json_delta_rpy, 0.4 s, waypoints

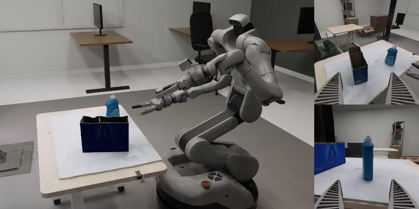R 425 -185 72, 98 12 -14, 12 -99 0, 119. L 427 226 314, 69 -52 -50, -60 -80 0, 119. Base. Camera 1011 1660 817, -34 -88 -34, -93 36 0

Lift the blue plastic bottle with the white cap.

{"right": {"position": {"x": 0.1, "y": -0.1, "z": 0.1}}, "left": {"position": {"x": -0.1, "y": 0.3, "z": 0.1}}, "base": {"forward": 19.6, "left": 3.7, "turn_left": 0.0}}
